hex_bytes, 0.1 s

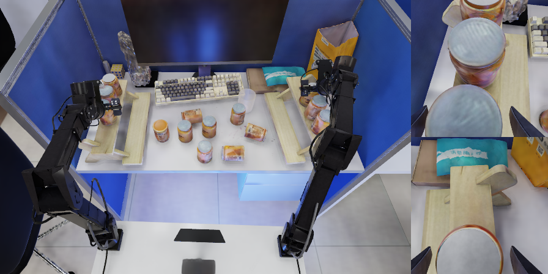R 437 715 720, -3 75 66, 100 0 5, 79. L -380 719 621, -11 68 72, 99 0 14, 80. Camera 925, 1 83 56, 100 -1 0

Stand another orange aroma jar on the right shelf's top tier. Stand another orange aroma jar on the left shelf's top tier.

8107FD7B88027F780217A7D38027B97D97F4812167
